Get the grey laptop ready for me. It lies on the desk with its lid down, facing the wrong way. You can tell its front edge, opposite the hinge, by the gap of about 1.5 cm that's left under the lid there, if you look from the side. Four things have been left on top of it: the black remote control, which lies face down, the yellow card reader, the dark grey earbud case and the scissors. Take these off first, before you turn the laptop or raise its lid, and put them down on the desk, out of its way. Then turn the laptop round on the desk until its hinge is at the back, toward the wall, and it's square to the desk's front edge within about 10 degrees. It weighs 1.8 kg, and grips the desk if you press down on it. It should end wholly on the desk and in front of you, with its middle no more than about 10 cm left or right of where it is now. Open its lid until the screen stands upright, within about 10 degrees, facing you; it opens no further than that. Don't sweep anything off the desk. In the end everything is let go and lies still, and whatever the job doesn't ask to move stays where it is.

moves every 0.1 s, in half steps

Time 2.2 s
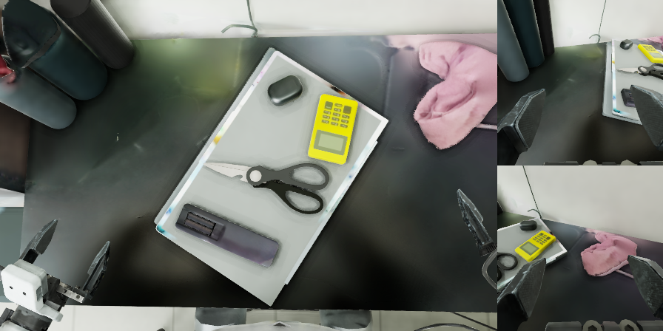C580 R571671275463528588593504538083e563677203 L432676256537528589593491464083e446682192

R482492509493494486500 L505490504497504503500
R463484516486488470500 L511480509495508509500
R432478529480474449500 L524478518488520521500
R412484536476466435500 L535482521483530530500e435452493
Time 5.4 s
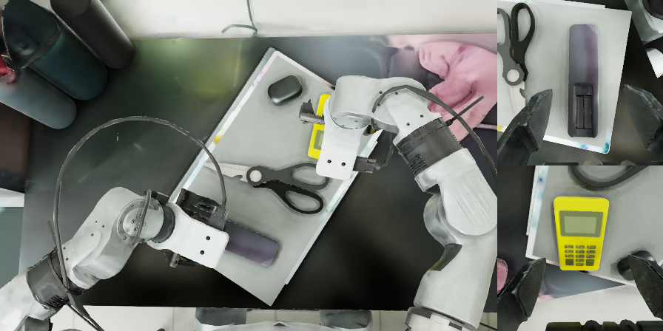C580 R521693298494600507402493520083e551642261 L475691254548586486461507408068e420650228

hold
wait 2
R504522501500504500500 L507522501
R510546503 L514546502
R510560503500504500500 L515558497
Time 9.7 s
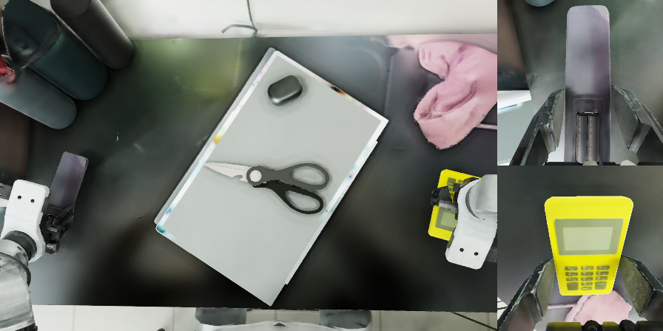C580 R568702267501600502404500527062e580636231 L411702267510582556596506474044e422661201

R500544500 L500542500
R499550502 L503552500
R503544503 L504550498
R504526501 L504530498
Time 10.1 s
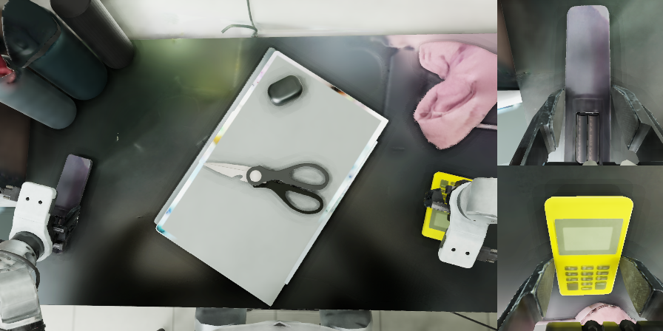C580 R568710267501600503404500526062e579640232 L410710267509582556596507474044e424664201

R503514500 L504516498
R501506498500500500521 L506506499498502499525
R500506497500500500521 L506506499498500499525
R498504496499500502514 L506506499498500499517
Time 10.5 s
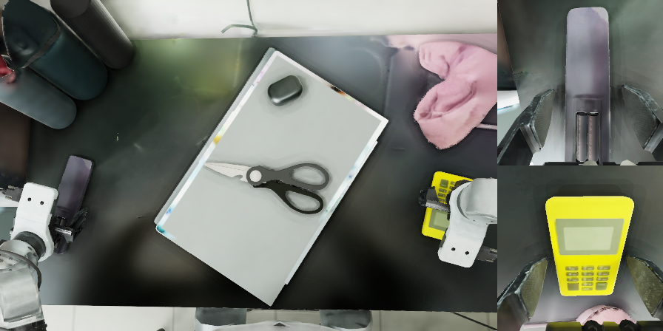C580 R568711267501600503404500527080e579640232 L410710267509582556596507474066e424664201

R498504496 L506504499
R499484494 L504474501500502497500
R501464496 L505444504500504497500
R480454499496508507500 L547440531501514490500
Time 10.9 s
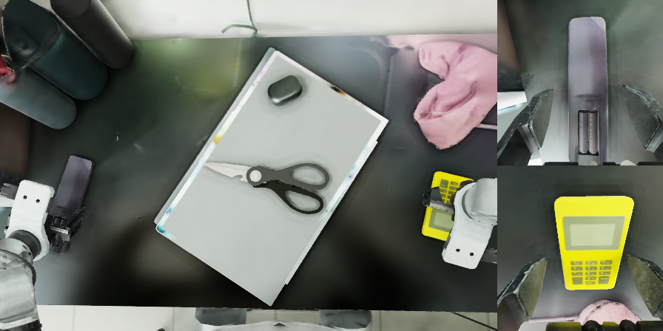C580 R569707267501600503404500528081e579639232 L411705268510583555596507472067e423662203

R456456503494516516500 L595456558500524484500
R428468505491530526500 L627476569497530485500
R415478505489542532500 L635490560492530488500
R403486508486548535495 L634496554489530494500
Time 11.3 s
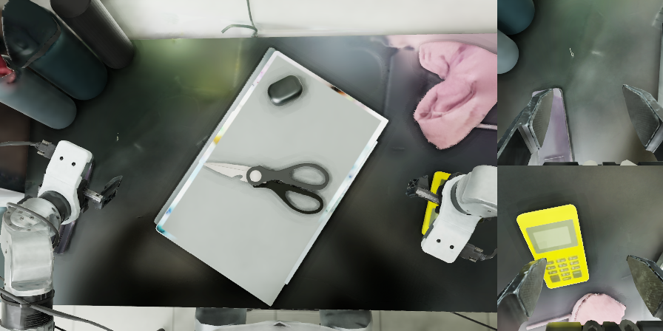C580 R560702268490600500410491542081e579637232 L429698281525580555590501457067e421662213

R396486510486548535495 L632498550490532497500
R399486509486546533494 L634500549492534501500
R404486509487546531500 L635502547490534502500
R423488509490538525500e498522506 L633502546491536505500
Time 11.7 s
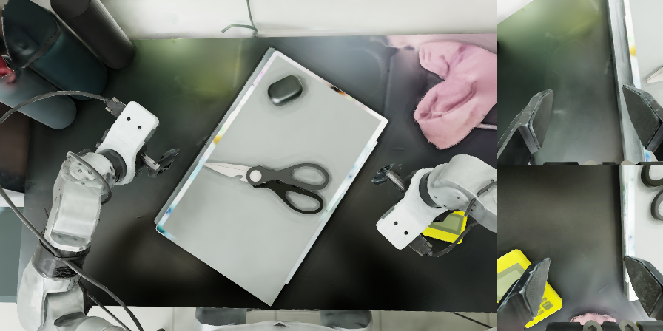C580 R544701270471596497428480567074e579640234 L454694292537579548579500439067e426663232

R440488507492528519500e496522505 L629502545491536508500
R464488509497516510500 L625502547493536512500
R481488507501506506500 L628498549496538515500
R490494502 L627496548497542516500
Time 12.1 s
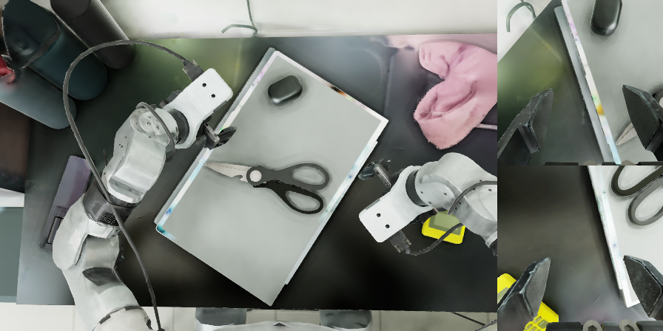C580 R537700271465594498439479576074e578642234 L481692303545582535560502420067e440659252

R490494502 L625494550499544517500
R492494501 L600500542501530514500
R492494501 L576506534501514511500
R493496502 L537504521501504506500
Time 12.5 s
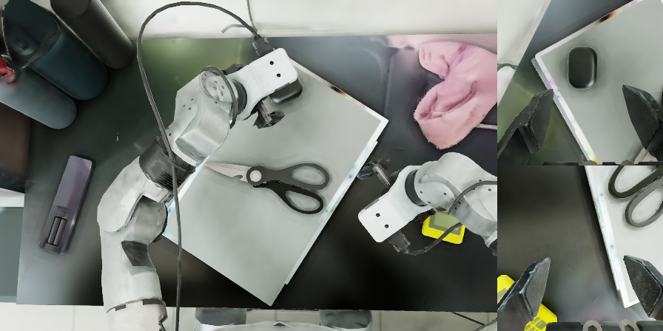C580 R537699271464593498439478576074e578642234 L499692309545585527546504411067e455653261

R497498500 L514494514
L501490508
L506486505
L509486505504502501500
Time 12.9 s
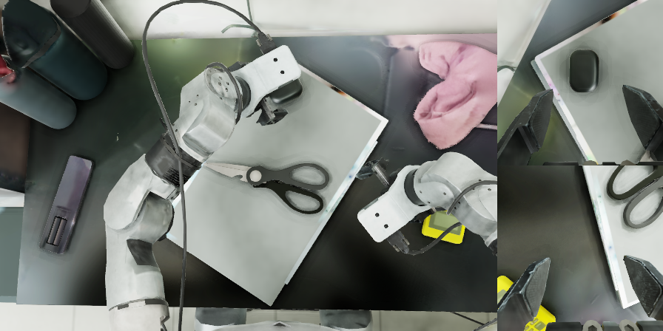C580 R536699271463593498439478576074e578642235 L499693310544586526546503411067e457653262

L508486506
L505490504
L504496501
L504498498
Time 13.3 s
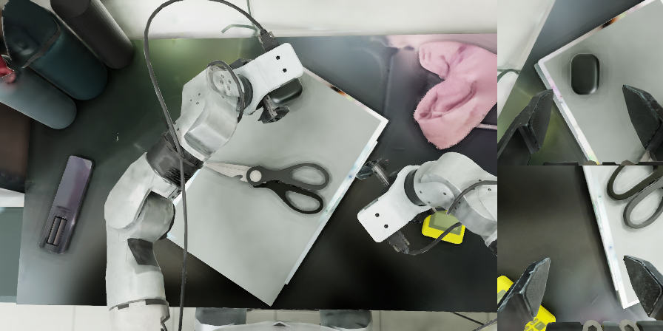C580 R536699271463593498439477576074e578642235 L499692310544585527545505411067e457652262

L503498500
hold
hold
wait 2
L506522505
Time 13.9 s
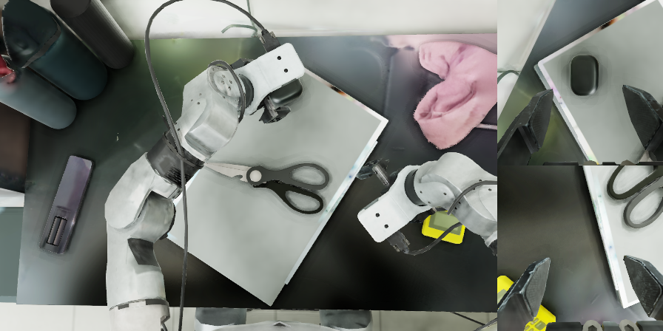C580 R536699271463593498439478576074e578642234 L500691310544585527545505411067e457652262

L512546510
L513558513
L504558514
L503548513
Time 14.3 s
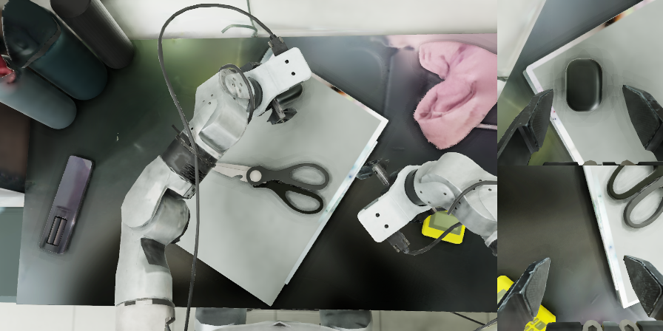C580 R536699271463593498439478576074e578642234 L503700312545585527545504411067e462655262

L504542508
L499528504502500501485
L496516502502500501485
R490488502499504502500 L497508500500502500465
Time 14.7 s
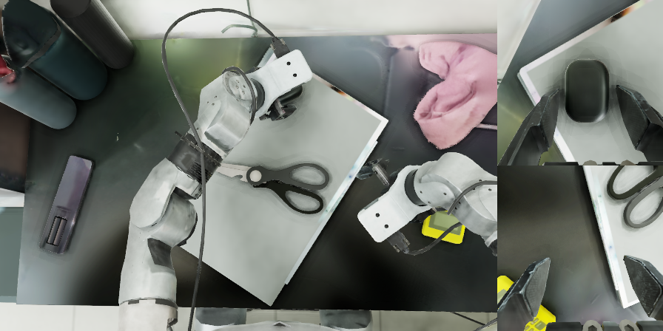C580 R536699271463593498439477576074e578642235 L503704313545585528545505411047e463657261

R479476503497508503500 L497506500500500500472
R459478505493524512494 L497506497500500500485
R444486508488540521494 L497506497499500502486
R427494512485550527493 L498478493500502500486
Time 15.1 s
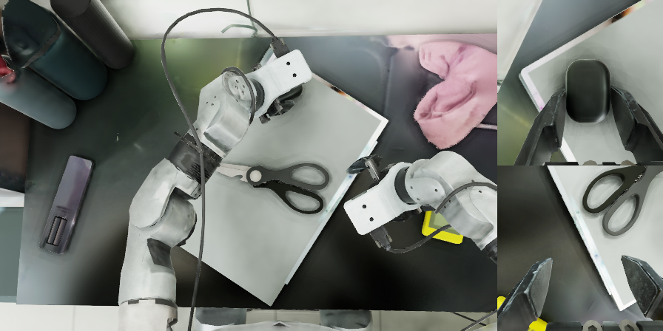C580 R529696272455589501454477586068e577643236 L503704313545585528545506411040e462657261

R420500512483552527495 L498452490500502497486
R419498513481552526494 L487448466507514480490
R420496514479552522495 L476456444512526461490
R422490516480552517493 L454464412518534453490
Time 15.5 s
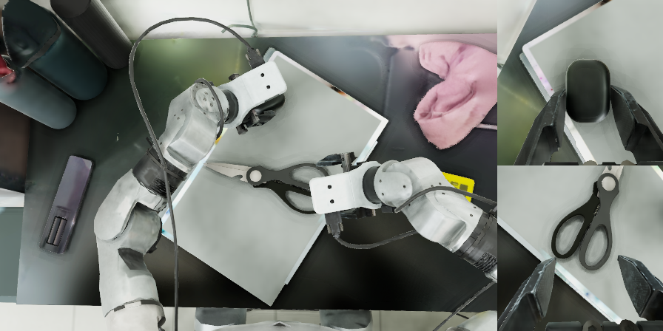C580 R514696275443582507487483598061e574649240 L495701306554580526540503409040e449660255

R423484517482550516495 L449454395521538450490
R429480516481546513500e451548537 L443448387523536454490
R432478516481542513500e440550538 L439448392522532458490
R450482516486534507500 L429452397520526467490
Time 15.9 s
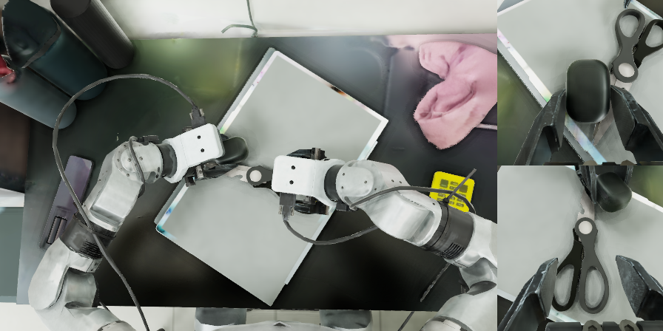C580 R502693277438577513513494599058e566657246 L482700287573565520526500404040e429664237

R469490513489526504500 L420456402517522473490e448484387
R485494511494514501500 L412464406515516482490e462474393
R494496508498506499500 L402468411515512489490
R498496506 L394474415511508499490
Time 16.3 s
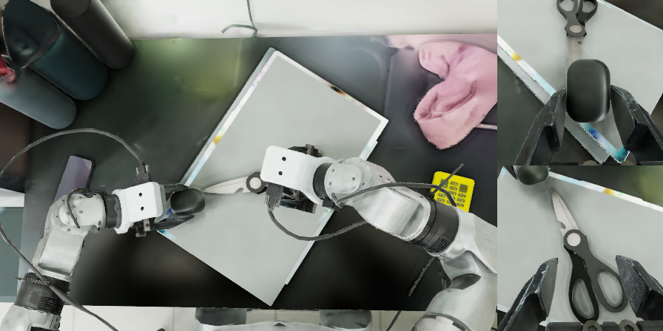C580 R498692278439578516524499597058e561660249 L463698264581557513516499401040e421659214

R495496503 L392480418509504505490
R493496502 L387488419505500512490
R493496502 L383494421505496519490
R496498502 L379502423499492533490
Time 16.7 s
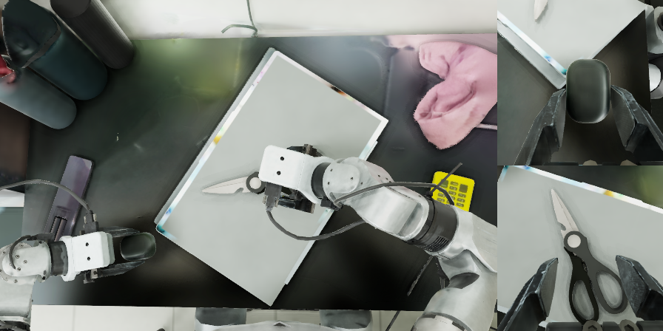C580 R498692278439577516524499597058e560660249 L443699247576564512517498402040e419651202

L375510425494488542490
L398516441491486542490
L421516460492486538490
L456510481495492525490e499470494
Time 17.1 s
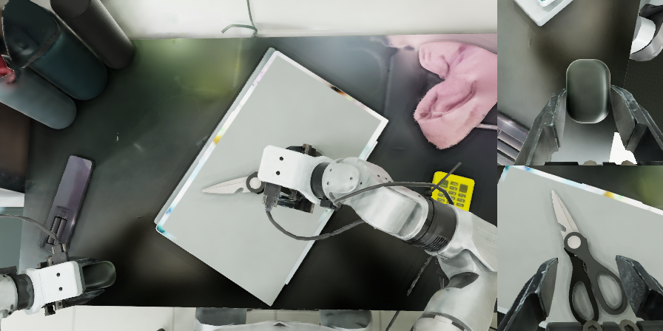C580 R498692278438577516524499597058e560660249 L429702237560579512523497403040e420646196

L477502494498496512490e499478502
L491498498
L495498496
L497496497
